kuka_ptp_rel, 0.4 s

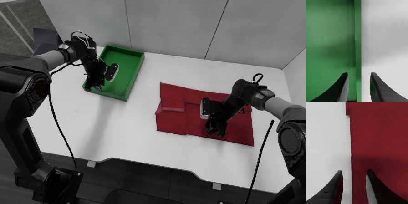R joints 11 113 -67 16 62 -89, 290 -197 56, -27 25 -93, 96 0 -28, 26. L joints -5 117 -85 1 62 92, 390 283 78, -4 1 -100, -99 10 4, 25. Camera 18 -21 708, 47 9 -88, 18 -98 0

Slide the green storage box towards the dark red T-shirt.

R: PTP_REL {A1 -0.34, A2 1.54, A3 3.60, A4 0.78, A5 -4.86, A6 -2.01}
R: GRIP(26.4)
L: PTP_REL {A1 0.02, A2 3.11, A3 2.30, A4 0.02, A5 -5.54, A6 -0.53}
L: GRIP(25.4)
